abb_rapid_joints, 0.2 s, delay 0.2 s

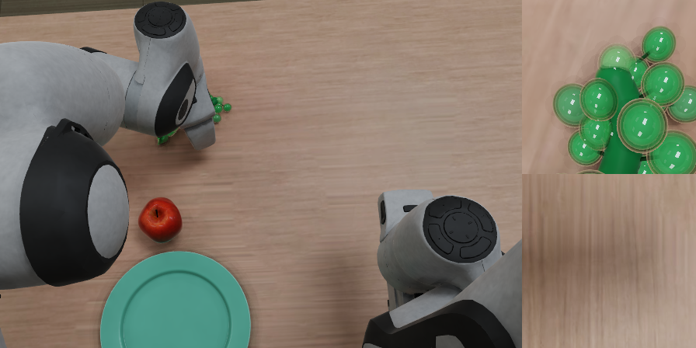R joints 16 18 -1 -164 -9 182 -21, 318 -153 128, 0 0 -100, 100 0 0, 77. L joints 2 62 -10 -91 18 152 94, 646 157 17, 0 0 -100, -93 -37 0, 59. Camera 208 41 915, 32 -1 -95, -4 -100 0
T_ROB_R: MoveAbsJ [15.8,18.3,-1.2,-164.0,-9.3,182.4,-21.2], vmax, fine, tool0;
T_ROB_R: g_MoveTo 76.9;
T_ROB_L: MoveAbsJ [2.1,62.0,-10.0,-91.5,18.4,151.8,93.9], vmax, fine, tool0;
T_ROB_L: g_MoveTo 59.0;

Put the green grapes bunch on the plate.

T_ROB_R: g_MoveTo 78.0;
T_ROB_L: MoveAbsJ [2.2,61.2,-10.0,-92.2,18.4,151.6,93.8], vmax, fine, tool0;
T_ROB_L: g_MoveTo 54.1;
